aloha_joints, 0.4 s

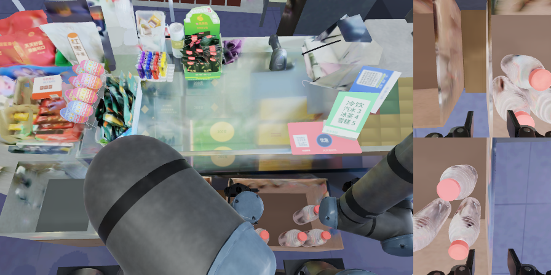R joints -107 -129 -153 3 87 -16, 187 -512 -158, -17 0 -98, -1 -100 0, 40. L joints -138 -131 -129 -10 90 -47, 201 -115 -157, 0 0 -100, -2 -100 0, 40. Camera 79 -2 766, 45 -3 -89, -3 -100 1
[-2.406, -2.290, -2.251, -0.175, 1.573, -0.823, 0.46, -1.860, -2.258, -2.671, 0.047, 1.525, -0.277, 0.45]

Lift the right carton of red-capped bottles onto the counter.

[-2.407, -2.470, -2.197, -0.050, 1.573, -0.824, 0.45, -1.869, -2.530, -2.600, 0.249, 1.525, -0.276, 0.45]
